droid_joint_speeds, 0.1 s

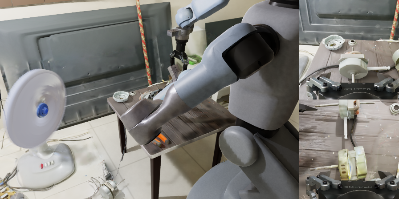R joints -128 -68 60 69 69 -20 -48, 575 -205 572, 0 10 -100, 99 -16 -2, 103. L joints 21 -59 46 -109 -78 14 -68, 513 13 533, 77 -12 -62, -15 -99 0, 103. Camera -285 779 1196, 63 -57 -53, -67 -74 0

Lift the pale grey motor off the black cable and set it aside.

[0.00, 0.00, 0.00, 0.00, 0.00, 0.00, 0.00, 0.00, -0.02, -0.05, 0.00, 0.16, 0.02, -0.02, 0.12, 0.00]
